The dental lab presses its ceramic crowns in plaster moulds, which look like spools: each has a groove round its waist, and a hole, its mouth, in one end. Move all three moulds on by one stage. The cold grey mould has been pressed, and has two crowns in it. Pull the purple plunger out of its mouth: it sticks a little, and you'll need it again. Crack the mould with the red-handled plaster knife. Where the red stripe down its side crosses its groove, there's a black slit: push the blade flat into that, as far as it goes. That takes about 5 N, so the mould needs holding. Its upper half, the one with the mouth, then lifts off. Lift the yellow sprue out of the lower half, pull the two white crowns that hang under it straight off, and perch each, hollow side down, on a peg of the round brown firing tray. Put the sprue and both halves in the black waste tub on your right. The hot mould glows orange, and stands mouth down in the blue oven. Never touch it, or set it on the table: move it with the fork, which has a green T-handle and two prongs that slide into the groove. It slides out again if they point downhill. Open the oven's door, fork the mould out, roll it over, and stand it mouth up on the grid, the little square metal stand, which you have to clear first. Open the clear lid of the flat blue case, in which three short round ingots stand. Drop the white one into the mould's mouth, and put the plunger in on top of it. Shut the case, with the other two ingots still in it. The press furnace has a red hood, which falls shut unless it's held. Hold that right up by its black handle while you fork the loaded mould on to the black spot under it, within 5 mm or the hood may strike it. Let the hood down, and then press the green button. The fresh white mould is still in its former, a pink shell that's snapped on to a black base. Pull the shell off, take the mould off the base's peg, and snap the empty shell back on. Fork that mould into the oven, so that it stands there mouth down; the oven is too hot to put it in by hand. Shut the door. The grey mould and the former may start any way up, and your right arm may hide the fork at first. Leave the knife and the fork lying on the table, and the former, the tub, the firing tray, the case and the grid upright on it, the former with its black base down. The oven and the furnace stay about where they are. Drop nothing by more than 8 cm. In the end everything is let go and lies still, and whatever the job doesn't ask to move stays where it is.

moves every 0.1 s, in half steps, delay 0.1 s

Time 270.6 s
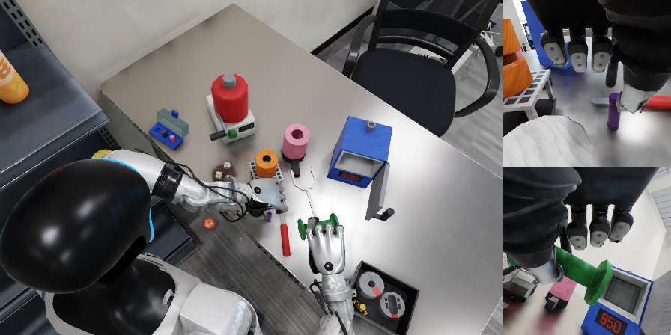C563 R537674299485569571514573433020e519650224 L513686311509596475595499530027e441638315

L498516501
L499516498
L499516498
L499510498
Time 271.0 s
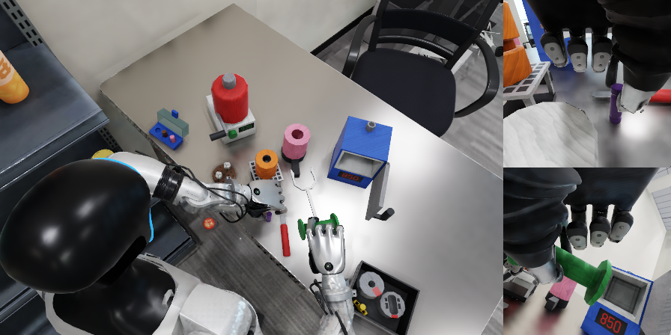C563 R537674299485569571514573433020e519650224 L513688311509596475595499530027e441639314

L499506498
hold
hold
hold
